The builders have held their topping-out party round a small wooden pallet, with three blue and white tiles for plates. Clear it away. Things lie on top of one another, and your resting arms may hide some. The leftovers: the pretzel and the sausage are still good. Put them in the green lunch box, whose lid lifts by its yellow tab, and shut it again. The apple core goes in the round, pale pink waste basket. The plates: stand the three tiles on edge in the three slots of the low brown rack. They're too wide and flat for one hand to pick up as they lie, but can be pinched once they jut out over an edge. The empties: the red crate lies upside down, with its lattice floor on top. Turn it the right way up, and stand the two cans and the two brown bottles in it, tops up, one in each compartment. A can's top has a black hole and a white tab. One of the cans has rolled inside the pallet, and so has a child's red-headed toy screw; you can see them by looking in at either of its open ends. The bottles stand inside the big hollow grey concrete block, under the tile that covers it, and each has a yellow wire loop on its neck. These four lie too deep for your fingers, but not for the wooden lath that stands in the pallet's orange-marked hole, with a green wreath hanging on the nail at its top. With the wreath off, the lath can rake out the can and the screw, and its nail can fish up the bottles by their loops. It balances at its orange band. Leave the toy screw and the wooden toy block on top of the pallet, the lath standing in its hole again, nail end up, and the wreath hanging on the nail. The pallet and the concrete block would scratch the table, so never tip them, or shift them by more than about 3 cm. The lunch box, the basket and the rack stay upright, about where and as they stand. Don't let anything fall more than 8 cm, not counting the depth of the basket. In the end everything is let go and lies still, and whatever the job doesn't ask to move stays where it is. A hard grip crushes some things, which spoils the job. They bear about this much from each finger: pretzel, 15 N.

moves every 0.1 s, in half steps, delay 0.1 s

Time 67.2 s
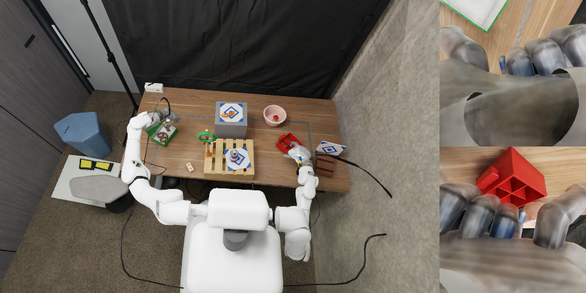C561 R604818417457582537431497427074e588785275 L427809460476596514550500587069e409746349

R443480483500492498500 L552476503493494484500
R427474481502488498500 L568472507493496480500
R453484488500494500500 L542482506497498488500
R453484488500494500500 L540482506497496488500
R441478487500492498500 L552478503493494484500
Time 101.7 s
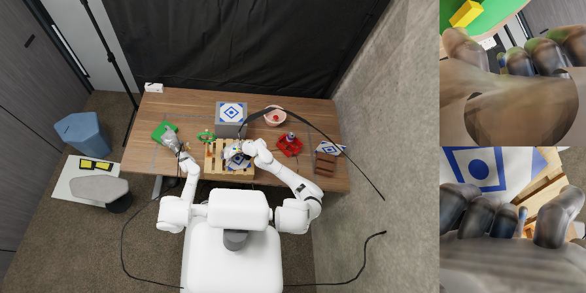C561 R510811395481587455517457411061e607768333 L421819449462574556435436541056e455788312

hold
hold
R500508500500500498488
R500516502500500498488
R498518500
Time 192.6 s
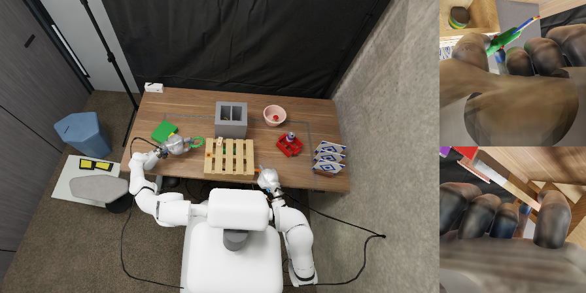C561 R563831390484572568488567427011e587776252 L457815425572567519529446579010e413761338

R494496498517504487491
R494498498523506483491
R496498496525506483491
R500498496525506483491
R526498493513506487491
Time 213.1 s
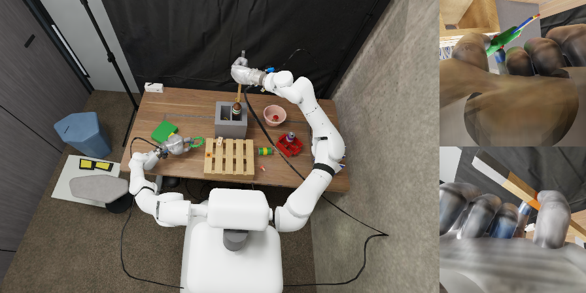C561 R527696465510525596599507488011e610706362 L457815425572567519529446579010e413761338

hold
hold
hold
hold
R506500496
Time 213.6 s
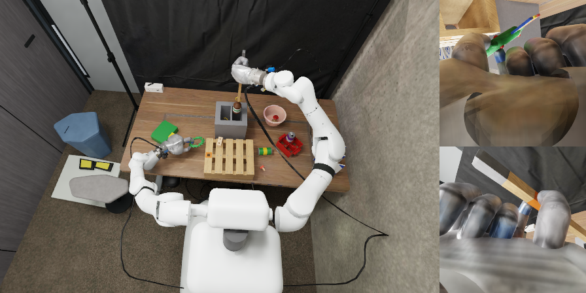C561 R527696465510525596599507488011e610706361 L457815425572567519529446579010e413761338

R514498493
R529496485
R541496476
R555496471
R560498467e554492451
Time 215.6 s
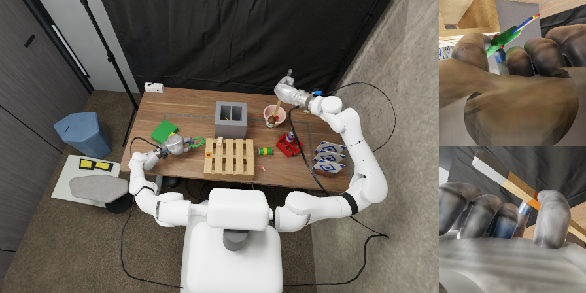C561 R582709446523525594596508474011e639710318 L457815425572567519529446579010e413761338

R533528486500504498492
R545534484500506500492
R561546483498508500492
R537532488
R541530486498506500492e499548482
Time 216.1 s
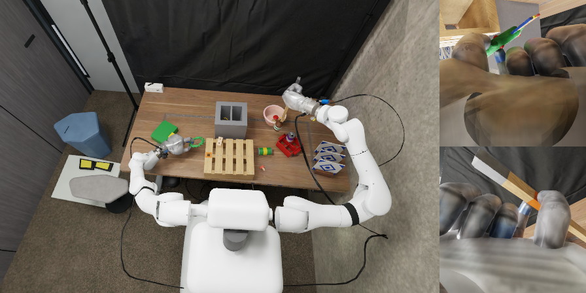C561 R591715443527525593595507470011e640714310 L457815425572567519529446579010e413761338

R549538482500508500492e499578488
R547542480498508504492
R537546480498506504492
R529546483500506500492e491572488
R521548485e490568490
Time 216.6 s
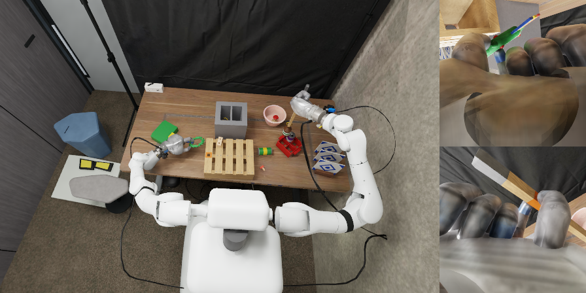C561 R603725440535524591593506463011e639728306 L457815425572567519529446579010e413761338

R504526490
R504522492
R504526492500502502492
R504530492
R502524494
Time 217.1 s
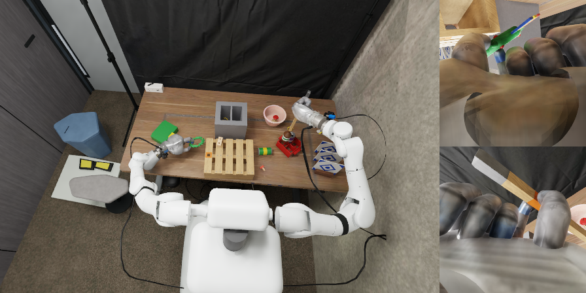C561 R605732438535525590592508462011e638737304 L457815425572567519529446579010e413761338

R500516496
R498516496
R498516498
R496518498
R496518498
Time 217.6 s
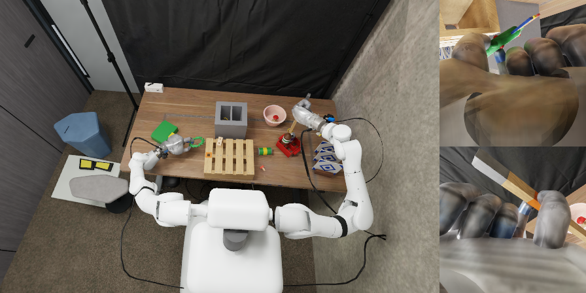C561 R606735438535525590592508462011e637739303 L457815425572567519529446579010e413761338

R496514496
R494508496
R496504498
R496502498
R496502498
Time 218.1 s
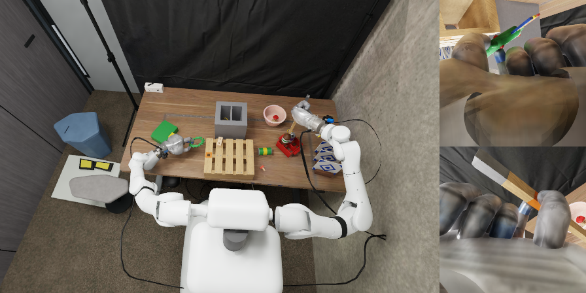C561 R606736438535525590592508462011e637740302 L457815425572567519529446579010e413761338

R496504498
R498504498
hold
hold
hold
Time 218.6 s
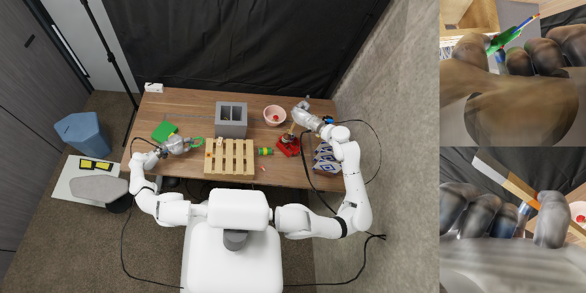C561 R606737437535525590592508462011e637740302 L457815425572567519529446579010e413761338

hold
hold
R504504498
R508508496
R510510496
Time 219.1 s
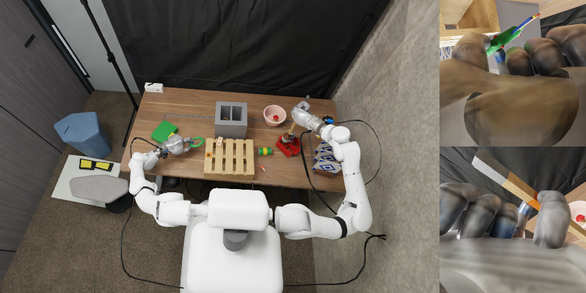C561 R606738437535525590592508462011e637741301 L457815425572567519529446579010e413761338

R506506498
R502508500
R502510502
R500514502
R500512500
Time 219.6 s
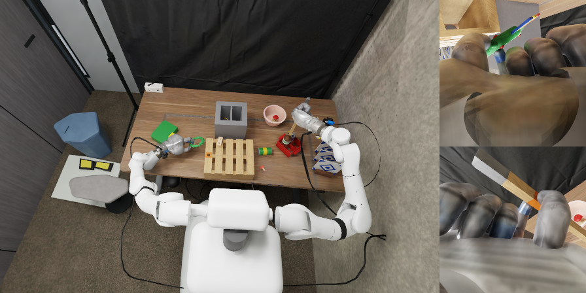C561 R607740437535525590592508462011e637742300 L457815425572567519529446579010e413761338

R494508500
R488502503
R484502503
R484500503
R484500503
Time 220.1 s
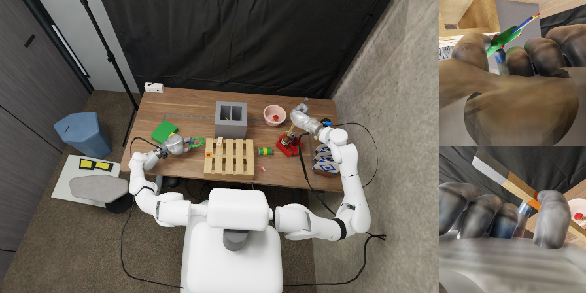C561 R605741437535525590592508462011e636743300 L457815425572567519529446579010e413761338

R488500503
R492506502
R498512500
R500514500
R500514500
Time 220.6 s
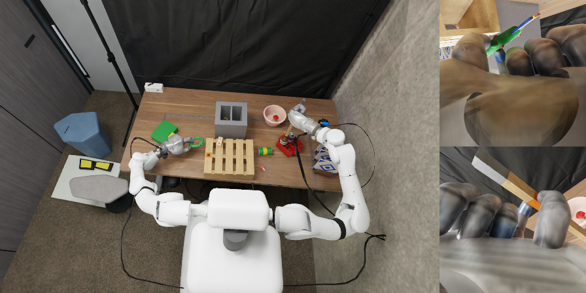C561 R603743437535525590592508462011e636744301 L457815425572567519529446579010e413761338

R500514500
R500516500
R500516500
R502516500
R502516500
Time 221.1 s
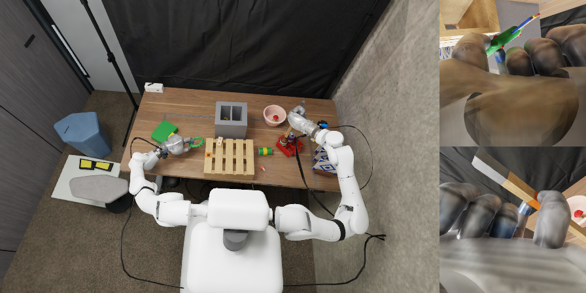C561 R603747437535525590592508462011e635746299 L457815425572567519529446579010e413761338

R504518500
R504518502
R504518502
R504518500
R504518500
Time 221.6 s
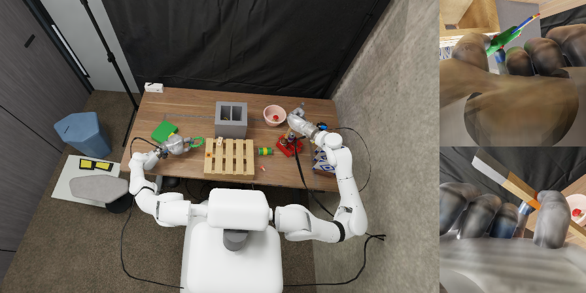C561 R604750437535525590592508462011e635747298 L457815425572567519529446579010e413761338

R504518500
R504514500
R504514500
R502516502
R502518502
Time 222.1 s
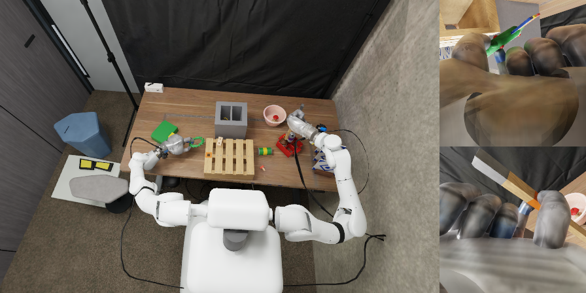C561 R604753437535524591592508462011e634748297 L457815425572567519529446579010e413761338

R502522500
R502516500
R500510500
R502504500
R502504500
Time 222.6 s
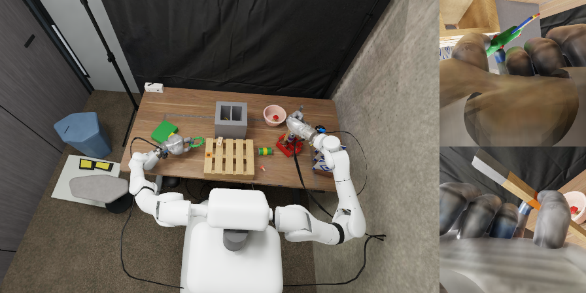C561 R604756437535525590592508462011e634749295 L457815425572567519529446579010e413761338

R502504500
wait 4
R496500490
R491500482
R484490469
R482482461
R481438473
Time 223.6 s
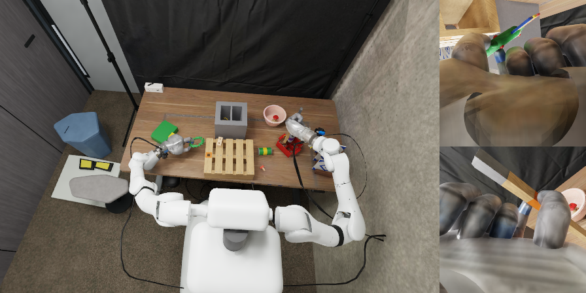C561 R602755431535525590592508462011e634749295 L457815425572567519529446579010e413761338

R481402489
R465406514506496498492
R447442525506494500492
R433474525500492502492
R457484516e507474526
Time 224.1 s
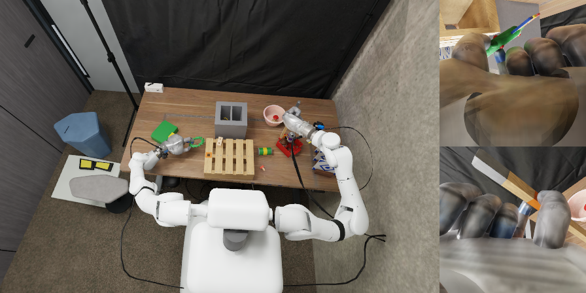C561 R591740433531526591593510465011e636744301 L457815425572567519529446579010e413761338

R459484518502496500492e507474524
R447486525502496502492
R431486525502492502492
R455488516
R455488516502496498492
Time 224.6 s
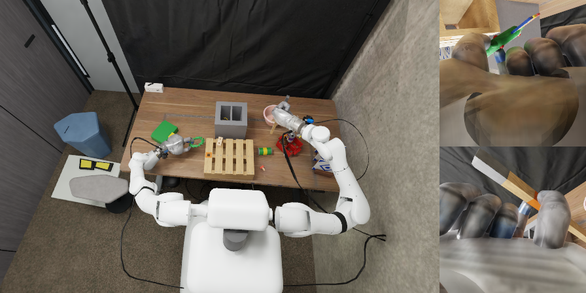C561 R579737438527525593595512470011e636739310 L457815425572567519529446579010e413761338

R443484521502496498492
R427480522502492500492
R451486514
R451486514502496498492
R441484519502496498492
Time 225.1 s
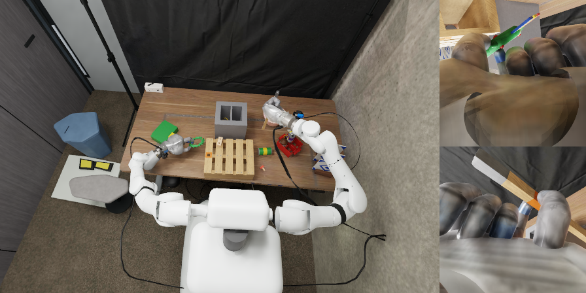C561 R568734443525524594595511472011e634738320 L457815425572567519529446579010e413761338

R423478518504494498492
R448484510
R448484510502494498492
R441484519502494498492
R429480521504494498492
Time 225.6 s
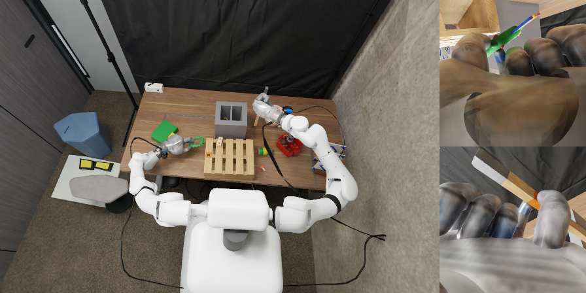C561 R551730448520521596597511477011e628739334 L457815425572567519529446579010e413761338

R453486514
R453490512502496498492
R443490519500496498492
R427488520500492500492
R455490512
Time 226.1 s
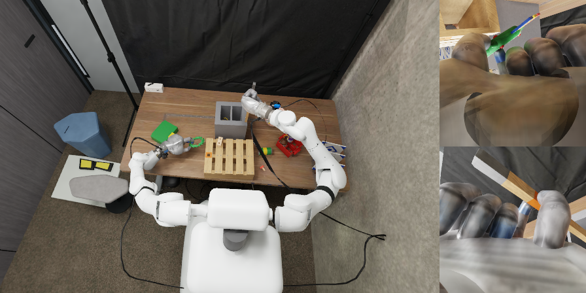C561 R537728451517520596598510481011e621739345 L457815425572567519529446579010e413761338

R455496512500496498492e481482529
R441496517498494498492e472476539
R425492518498490498492
R453494512
R455498512498494498492
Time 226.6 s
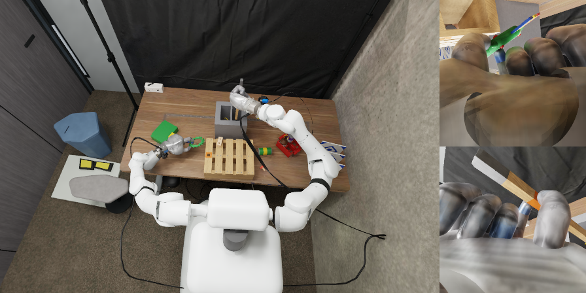C561 R524727455512521597599509486011e613736354 L457815425572567519529446579010e413761338

R443500517498494498492
R433500515498492498492
R452502510498494498492
R462500510498494498492e483478519
R464498510e485478517
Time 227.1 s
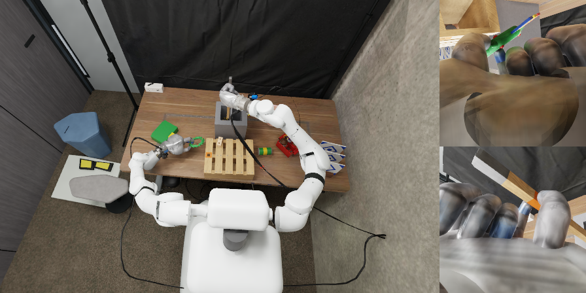C561 R511727458507523597599508491011e605733361 L457815425572567519529446579010e413761338

R466496508498496500492
R472498505
R478498507500496500492
R482498505
R486498505
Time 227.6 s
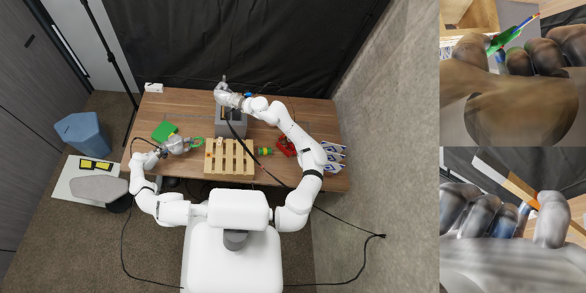C561 R505728460504524597600508494011e602730363 L457815425572567519529446579010e413761338

R484496503498498498492
R486496505
R486496505
R490498502
hold
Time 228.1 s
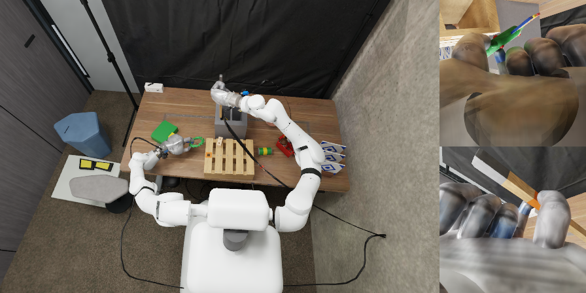C561 R501728460503525597600507495011e600729365 L457815425572567519529446579010e413761338

R502498502
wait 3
R510500508500506500492
R519502513500514500492
R527520517500524502492
R531538519500530502492
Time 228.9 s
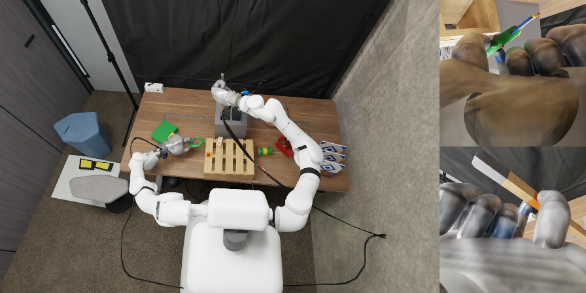C561 R507729464517524596598507481011e598732365 L457815425572567519529446579010e413761338

R514564505498516500492
R496574490
R493566488
R495566488
R495566488e517524481
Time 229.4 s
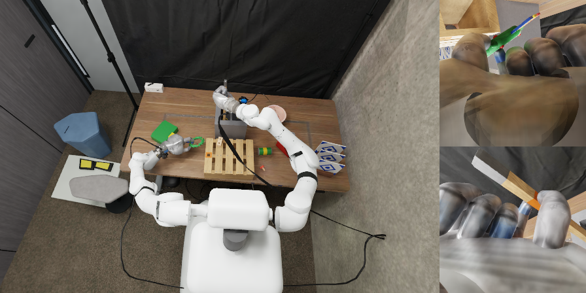C561 R508742464521524595597507477011e598740362 L457815425572567519529446579010e413761338

R496570490e517522481
R496564492
R498548494
R498538494
R500520504
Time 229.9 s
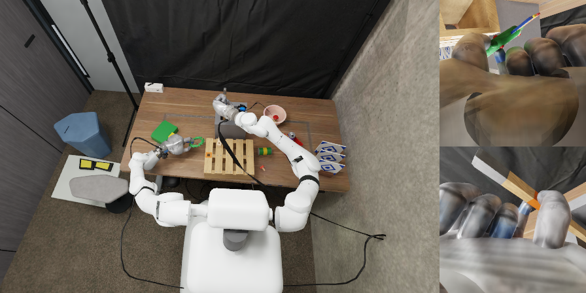C561 R507755463521524595597507477011e600744359 L457815425572567519529446579010e413761338

R501508512
R507502526
R508498534
R505500530
R503500522
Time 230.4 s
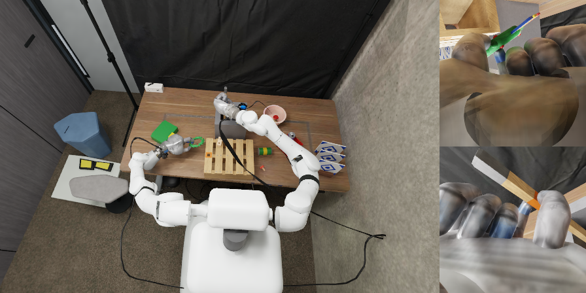C561 R509756469521524595597507477011e599743360 L457815425572567519529446579010e413761338

R500492510
R498482502
R496458498
R496438498
R498408500
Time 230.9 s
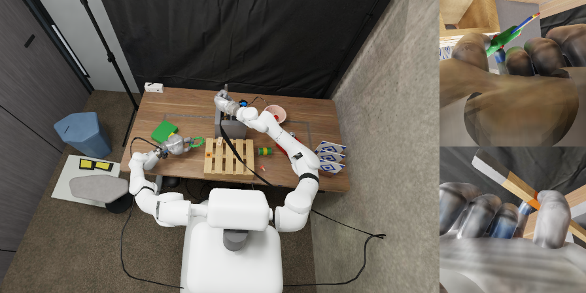C561 R509750470521526594597506477011e598739362 L457815425572567519529446579010e413761338

R498392500
R498380504
R500382504
R502384504
R502386504e493422520
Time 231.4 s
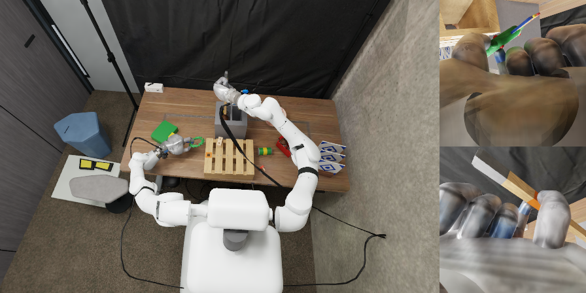C561 R508723469520526595597507478011e595725368 L457815425572567519529446579010e413761338

R502384504e495416516
R504384506
R502388504
R500388500
R502428502e498440500
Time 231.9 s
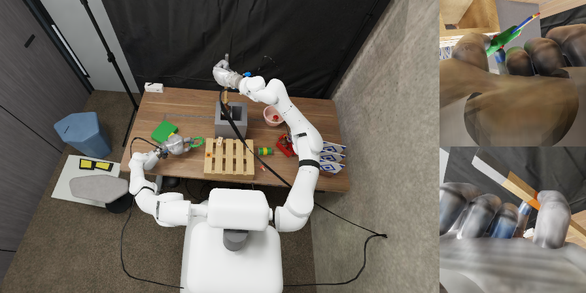C561 R508698470520525595597507478011e592709370 L457815425572567519529446579010e413761338

R500468500e506470498
R504500504
hold
hold
hold
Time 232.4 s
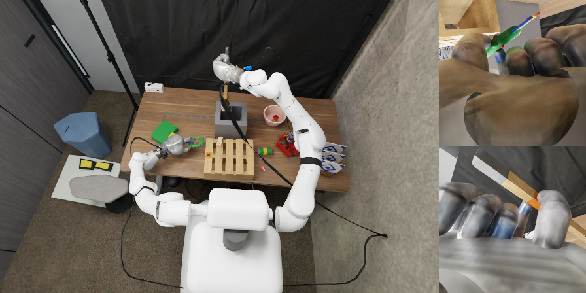C561 R509696470520525595597507477011e592704370 L457815425572567519529446579010e413761338

R508496498
R516496495
R531494486500504500492
R543496478
R557496475500504500492e557494475
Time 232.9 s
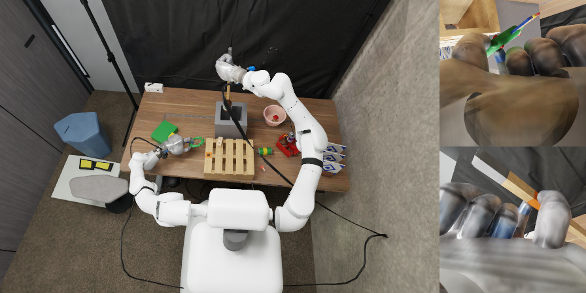C561 R514695467522525594597507476011e596704369 L457815425572567519529446579010e413761338

R569494475500506502492e567490469
R561492481502506500492
R555496479502506498492
R559500473
R569500475502506500492e560494459
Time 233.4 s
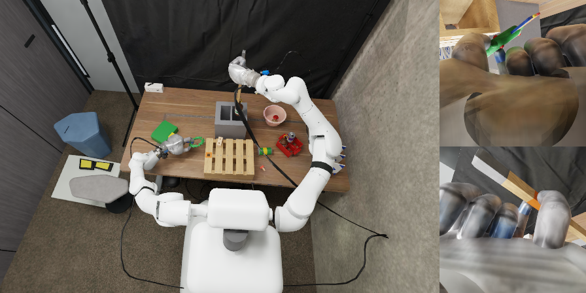C561 R530695462526525593595507471011e608704362 L457815425572567519529446579010e413761338

R543498484e545488468
R543500488
R553506479500502498492
R573506480
R541504486
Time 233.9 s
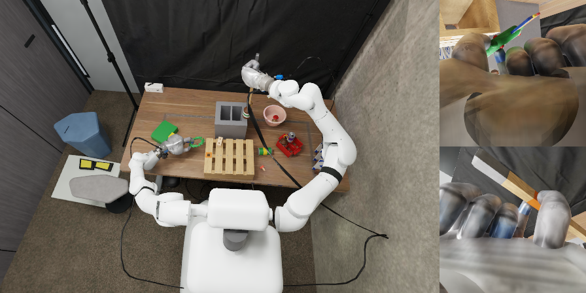C561 R545695457529525592594507468011e620704354 L457815425572567519529446579010e413761338

R543508488500504500492
R553514483e540498454
R571514485500504500492e547498442
R544508490
R542510490
